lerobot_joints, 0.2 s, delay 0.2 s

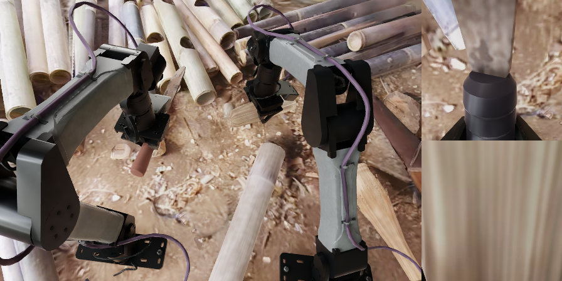R joints 21 133 111 -69 0 84, 415 -69 51, -2 -1 -100, -89 -46 2, 58. L joints -9 79 63 -74 0 -1, 217 197 141, -1 0 -100, -13 -99 0, 29. Camera -104 18 705, 52 6 -85, 12 -99 1
{"right_j1.pos": 20.7, "right_j2.pos": 132.7, "right_j3.pos": 111.0, "right_j4.pos": -69.3, "right_j5.pos": 0.0, "right_j6.pos": 83.7, "right_grip.pos": 65, "left_j1.pos": -8.5, "left_j2.pos": 78.7, "left_j3.pos": 62.7, "left_j4.pos": -74.3, "left_j5.pos": 0.2, "left_j6.pos": -1.2, "left_grip.pos": 33}

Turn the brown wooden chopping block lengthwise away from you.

{"right_j1.pos": 16.2, "right_j2.pos": 129.4, "right_j3.pos": 120.3, "right_j4.pos": -82.2, "right_j5.pos": 0.0, "right_j6.pos": 53.8, "right_grip.pos": 19, "left_j1.pos": -8.5, "left_j2.pos": 78.7, "left_j3.pos": 62.8, "left_j4.pos": -74.3, "left_j5.pos": 0.1, "left_j6.pos": -1.3, "left_grip.pos": 0}
